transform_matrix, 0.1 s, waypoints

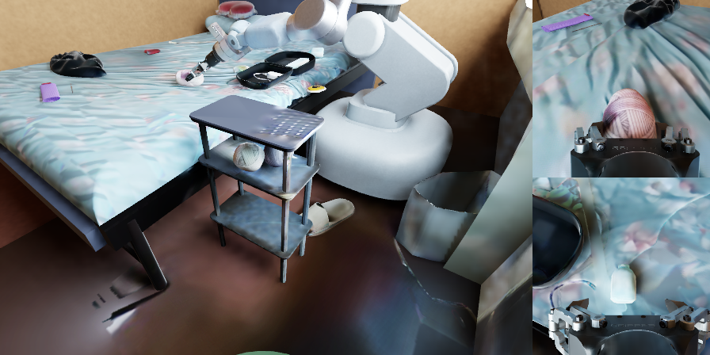R 350 -360 149, 37 17 -91, 41 -91 0, 103. L 589 415 51, 76 30 -57, 37 -93 0, 66. Camera -347 1148 407, 47 -63 -61, -81 -59 -2
right matrix: 0.832 0.411 0.373 0.350 0.375 -0.912 0.169 -0.360 0.410 -0.001 -0.912 0.149; gripper: 0.103
left matrix: 0.531 0.366 0.764 0.589 0.208 -0.930 0.302 0.415 0.821 -0.002 -0.570 0.051; gripper: 0.066

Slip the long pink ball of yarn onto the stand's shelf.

right matrix: 0.832 0.412 0.372 0.350 0.376 -0.911 0.169 -0.359 0.408 -0.001 -0.913 0.149
left matrix: 0.530 0.367 0.765 0.588 0.207 -0.930 0.303 0.416 0.823 -0.002 -0.569 0.052; gripper: 0.057
